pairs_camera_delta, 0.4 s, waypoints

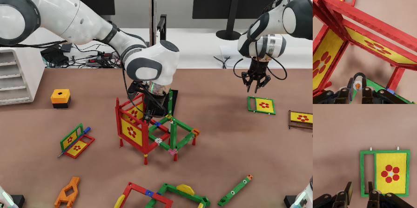R 475 -69 1343, -1 80 60, 97 16 -19, 28. L -39 79 1078, -26 76 60, 23 -56 80, 14. Camera 817, 1 -81 -59

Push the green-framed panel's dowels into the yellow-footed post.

R: position x=+0 y=+0 z=+0 rotation rx=-0.2 ry=-0.2 rz=-0.2 grip=-1 | L: position x=-1 y=+0 z=+0 rotation rx=+0.2 ry=+0.1 rz=-0.1 grip=+12
